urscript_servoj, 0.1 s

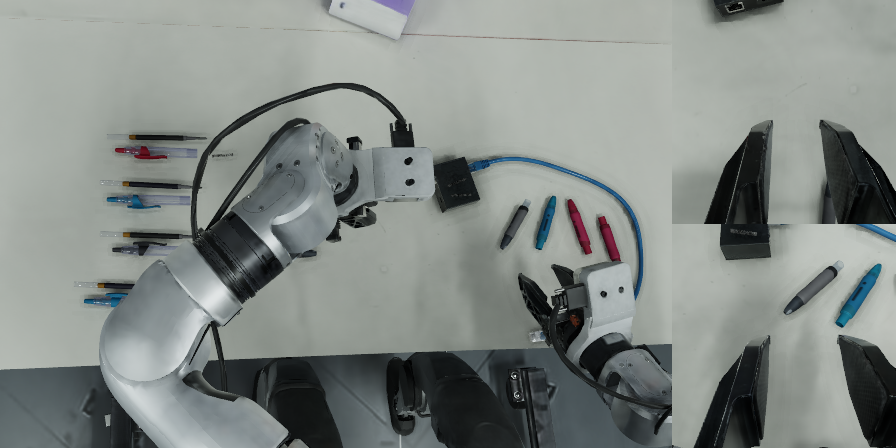R joints -32 -78 65 -56 83 6 -57, 225 -106 56, 73 22 -65, 28 -96 -1, 37. L joints -68 62 -55 -6 -29 44 -62, 290 96 72, 2 -47 -88, -100 -8 2, 26. Camera 133 212 701, 21 -13 -97, 3 -99 14
servoj([-0.5536, -1.3699, 1.1310, -0.9718, 1.4407, 0.1005, -1.0020]) # right
rq_move(143) # right
servoj([-1.1854, 1.0810, -0.9581, -0.1081, -0.5027, 0.7741, -1.0878]) # left
rq_move(179) # left

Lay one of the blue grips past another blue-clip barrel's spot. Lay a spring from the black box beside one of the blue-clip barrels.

servoj([-0.4010, -1.2937, 1.0471, -1.0122, 1.3872, -0.0110, -1.2778]) # right
rq_move(142) # right
servoj([-1.3468, 0.8394, -1.0356, -0.0396, -0.4659, 1.0232, -1.0383]) # left
rq_move(177) # left
